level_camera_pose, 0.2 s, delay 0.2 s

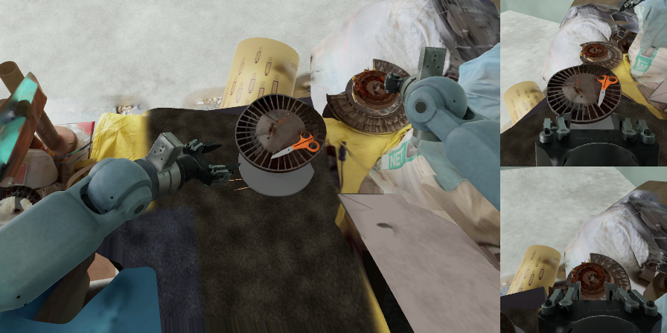R 336 843 671, 8 68 73, 99 0 -11, 35. L -46 854 477, 54 63 56, 69 5 -72, 59. Camera 1106, 0 88 47, 100 0 0
R584711418508568573599500489035 L488713369554563556569505428059

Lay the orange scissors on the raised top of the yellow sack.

R584705407501569572600500498036 L497716377555567549563504423054
